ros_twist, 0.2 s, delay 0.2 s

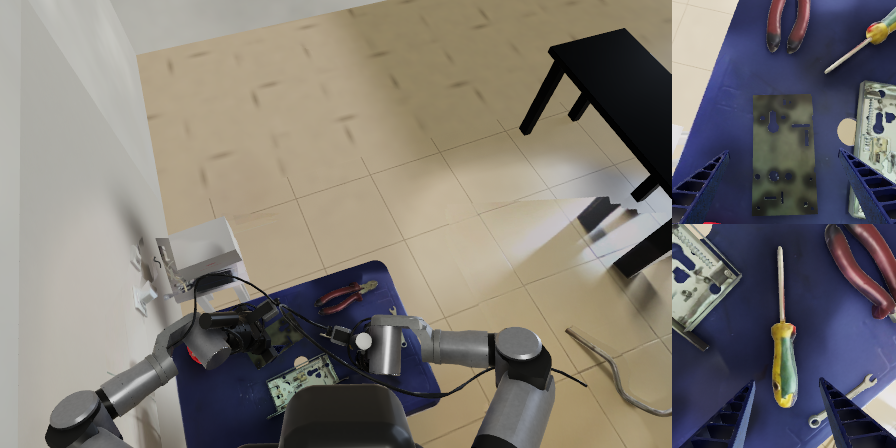R 354 -100 80, 24 15 -96, 93 -32 18, 60. L 398 155 89, 31 -45 -83, -82 -57 0, 103. Camera 50 -15 1295, 49 -1 -87, -3 -100 0

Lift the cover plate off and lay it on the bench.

right_twist: {linear: {x: -0.008, y: 0.000, z: 0.024}, angular: {x: 0.00, y: 0.00, z: 0.00}}
right_gripper: {position: 0.062}
left_twist: {linear: {x: 0.000, y: 0.000, z: 0.000}, angular: {x: 0.00, y: 0.00, z: 0.00}}
left_gripper: {position: 0.103}
